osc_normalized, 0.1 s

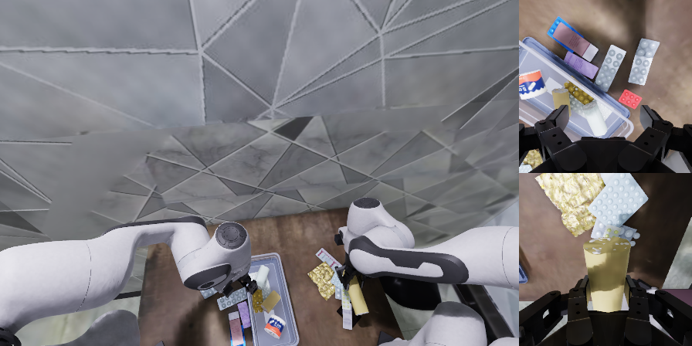R 226 -266 144, -39 -5 -92, 12 -99 1, 39. L 244 115 182, 2 0 -100, 69 72 1, 85. Camera -42 72 1067, 63 -4 -77, -4 -100 1

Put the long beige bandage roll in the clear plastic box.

[0.000, 0.000, 0.000, 0.000, 0.000, 0.000, 1.00, 0.008, 0.048, 0.017, 0.000, 0.000, 0.000, -1.00]
